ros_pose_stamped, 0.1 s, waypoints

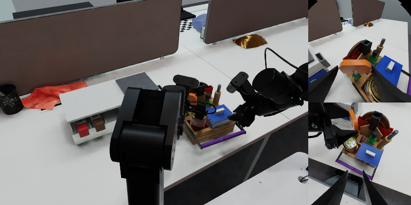R 220 -102 151, 60 22 -77, 35 -94 0, 34. L 369 -25 127, 61 -71 -35, -76 -65 -1, 82. Camera -113 349 631, 68 -35 -65, -45 -89 0
right_pose: {position: {x: 0.2202, y: -0.1024, z: 0.1513}, orientation: {x: -0.924, y: -0.170, z: -0.336, w: 0.060}}
right_gripper: {position: 0.0340}
left_pose: {position: {x: 0.3691, y: -0.0245, z: 0.1274}, orientation: {x: 0.744, y: -0.348, z: 0.518, w: 0.237}}
left_gripper: {position: 0.0816}

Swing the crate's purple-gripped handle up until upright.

right_pose: {position: {x: 0.2177, y: -0.1018, z: 0.1465}, orientation: {x: -0.919, y: -0.203, z: -0.337, w: 0.033}}
right_gripper: {position: 0.0339}
left_pose: {position: {x: 0.3649, y: -0.0193, z: 0.1324}, orientation: {x: 0.743, y: -0.347, z: 0.521, w: 0.238}}
left_gripper: {position: 0.0818}
